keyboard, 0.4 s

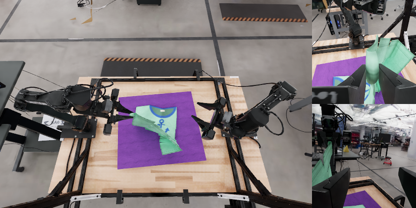R 162 545 223, -89 -14 43, 44 -11 89, 56. L -107 548 205, 94 34 -6, -9 7 -99, 12. Camera 928, -1 91 42, 100 1 0

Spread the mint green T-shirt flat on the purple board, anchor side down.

R> x1 L> d6 r18 w8 k1 q2 j1 x12
